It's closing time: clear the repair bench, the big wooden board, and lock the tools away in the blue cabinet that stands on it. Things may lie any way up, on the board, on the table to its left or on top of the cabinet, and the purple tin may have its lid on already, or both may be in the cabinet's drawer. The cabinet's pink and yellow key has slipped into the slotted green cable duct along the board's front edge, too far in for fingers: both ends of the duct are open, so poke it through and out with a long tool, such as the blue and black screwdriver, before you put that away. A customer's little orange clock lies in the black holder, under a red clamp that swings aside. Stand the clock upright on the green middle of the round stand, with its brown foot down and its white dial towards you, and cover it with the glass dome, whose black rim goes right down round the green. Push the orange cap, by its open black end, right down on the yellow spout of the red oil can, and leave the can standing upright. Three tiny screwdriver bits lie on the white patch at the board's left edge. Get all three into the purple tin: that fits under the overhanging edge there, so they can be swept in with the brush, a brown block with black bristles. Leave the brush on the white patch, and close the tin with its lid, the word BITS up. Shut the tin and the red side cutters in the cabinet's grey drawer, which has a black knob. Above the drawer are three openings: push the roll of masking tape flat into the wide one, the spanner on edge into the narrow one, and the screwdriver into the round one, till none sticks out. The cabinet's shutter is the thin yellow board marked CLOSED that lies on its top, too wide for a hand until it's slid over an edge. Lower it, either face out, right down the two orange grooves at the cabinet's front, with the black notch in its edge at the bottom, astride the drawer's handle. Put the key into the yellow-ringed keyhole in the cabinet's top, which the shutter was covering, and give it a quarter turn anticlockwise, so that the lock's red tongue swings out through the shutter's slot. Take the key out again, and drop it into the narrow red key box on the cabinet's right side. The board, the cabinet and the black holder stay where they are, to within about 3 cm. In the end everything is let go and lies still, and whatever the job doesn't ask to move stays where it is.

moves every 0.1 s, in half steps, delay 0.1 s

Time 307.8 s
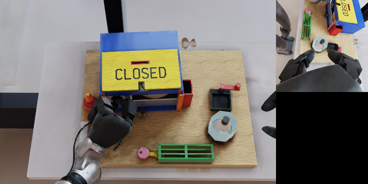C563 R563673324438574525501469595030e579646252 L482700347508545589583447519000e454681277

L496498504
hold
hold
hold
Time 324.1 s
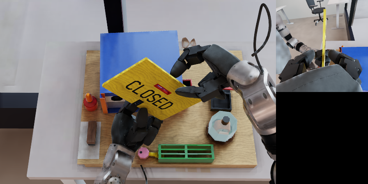C563 R514650332411540477483517597031e562646287 L500671329533407516497516599004e465689263

R492504496
hold
hold
R500498500498502504468
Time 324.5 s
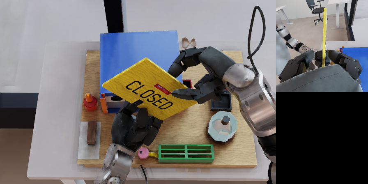C563 R513651332411540477483517597031e561647288 L500671329533407516497516599004e465689263

R500500500498502504468
R500500500500500502480
R500500500500500502495
hold
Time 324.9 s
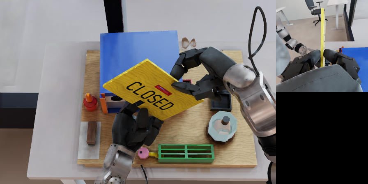C563 R513651332410538478484517597004e561647287 L500671328533407515498515599004e465689263

hold
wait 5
L500500500500500500528
L500500500500500500528
L500500500500500500521
